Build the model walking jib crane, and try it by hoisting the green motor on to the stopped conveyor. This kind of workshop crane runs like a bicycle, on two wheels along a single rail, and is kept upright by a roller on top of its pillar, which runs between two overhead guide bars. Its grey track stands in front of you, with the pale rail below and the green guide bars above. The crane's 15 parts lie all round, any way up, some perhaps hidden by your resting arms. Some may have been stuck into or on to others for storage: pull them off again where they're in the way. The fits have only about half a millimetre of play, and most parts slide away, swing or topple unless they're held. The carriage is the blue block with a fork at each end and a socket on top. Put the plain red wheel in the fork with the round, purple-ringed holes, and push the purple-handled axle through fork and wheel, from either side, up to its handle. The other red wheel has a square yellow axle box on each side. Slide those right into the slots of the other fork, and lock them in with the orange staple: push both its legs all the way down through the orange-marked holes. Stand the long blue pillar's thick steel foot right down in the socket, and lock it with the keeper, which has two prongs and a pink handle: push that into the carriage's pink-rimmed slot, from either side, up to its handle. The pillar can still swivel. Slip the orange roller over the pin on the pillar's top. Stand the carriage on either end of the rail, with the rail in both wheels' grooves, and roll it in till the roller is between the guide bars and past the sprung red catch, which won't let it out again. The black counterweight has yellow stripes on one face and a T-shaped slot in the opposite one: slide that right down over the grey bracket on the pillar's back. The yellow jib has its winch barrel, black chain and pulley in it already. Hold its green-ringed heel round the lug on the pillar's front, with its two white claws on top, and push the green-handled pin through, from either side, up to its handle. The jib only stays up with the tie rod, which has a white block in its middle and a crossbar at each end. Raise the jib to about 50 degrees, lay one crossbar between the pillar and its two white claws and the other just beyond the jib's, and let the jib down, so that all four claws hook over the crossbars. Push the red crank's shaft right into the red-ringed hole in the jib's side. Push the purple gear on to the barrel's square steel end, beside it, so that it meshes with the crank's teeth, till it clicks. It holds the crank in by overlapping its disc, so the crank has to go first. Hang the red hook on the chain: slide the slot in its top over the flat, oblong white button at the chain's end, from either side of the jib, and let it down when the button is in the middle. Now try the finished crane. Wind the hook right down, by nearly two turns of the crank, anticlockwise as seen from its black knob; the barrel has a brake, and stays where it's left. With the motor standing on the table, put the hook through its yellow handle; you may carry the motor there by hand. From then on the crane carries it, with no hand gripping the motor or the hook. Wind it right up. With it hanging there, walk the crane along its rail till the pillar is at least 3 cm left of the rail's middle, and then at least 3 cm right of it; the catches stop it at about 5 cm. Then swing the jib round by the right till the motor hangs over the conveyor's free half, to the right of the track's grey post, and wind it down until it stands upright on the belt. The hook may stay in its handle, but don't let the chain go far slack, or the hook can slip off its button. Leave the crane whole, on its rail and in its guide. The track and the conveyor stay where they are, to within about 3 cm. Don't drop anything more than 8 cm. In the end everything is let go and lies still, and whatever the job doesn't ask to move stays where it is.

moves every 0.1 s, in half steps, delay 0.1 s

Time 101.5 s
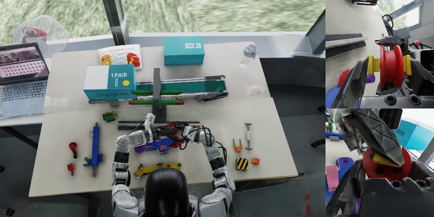C564 R501738342405508531528473592053e556734282 L509737342592523532535414463050e453733288

L505496497
L505496497
L503496498
L503498498
L505498497
L503498498
L503498498
L503496498
L503498498
L503498498
L503498498
L503498498
L503498498
L503498498
L503498498
L503498498
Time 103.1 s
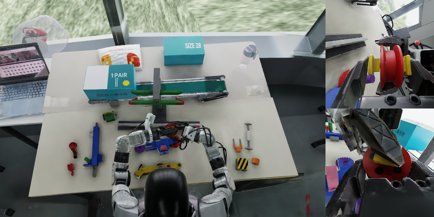C564 R501738342405508531528473592053e556734282 L509737342592523532535414463050e453733288

L503498498
R498500501500500500518
R498500501500500500518
R500500500500500500515
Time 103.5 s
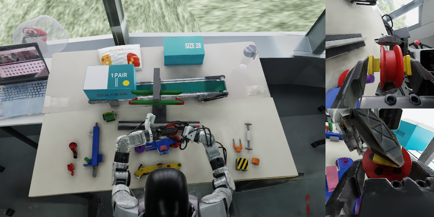C564 R501738342405508531528473592062e556734282 L510737341592523531534414463050e453733288

L496498505
R503504501 L496498505
L496500505
R503504501 L495500503
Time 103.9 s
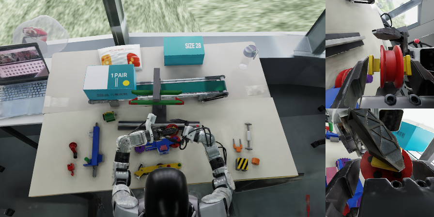C564 R501738342405508531528473592071e556734282 L510737341593523530533413463050e453733289

L495500503
L497500502
L497500502
L497500502
L497500502
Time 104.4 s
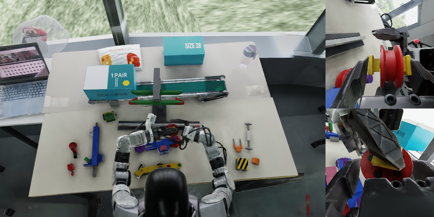C564 R501738342405507531528473592071e556734282 L510737341592523531534413463050e453733288

L497500502
L497500502
L497500502
L497500502
L497500502
L497500502
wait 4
R525504495 L494500499
R551510486 L488498496
R560502481496498488500 L483496493
R555490477496496476500 L482496491
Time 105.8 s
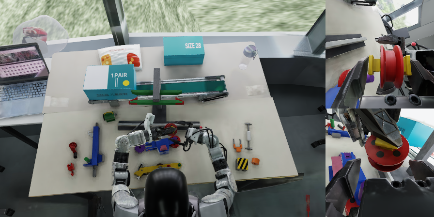C564 R507740340405510531527473592071e559734281 L508737341592523532534414463050e452733288

R524480478493494466500 L477496492
R499478484492494464500 L473498492499500498490
R482480488489496464500 L468498496499498498490
R479486488490496461500 L464500501499496498490
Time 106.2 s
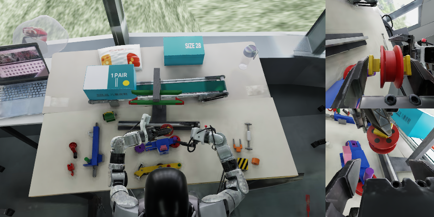C564 R512737337409531527518471594071e566728280 L504736341592523532534414463050e449733287

R482494488489496459500 L462502505500494500490
R483498490489498456500 L461504507500494500490
R486504490489498456500 L461508510500494500490
R489508491489500456500 L459510511497492499490
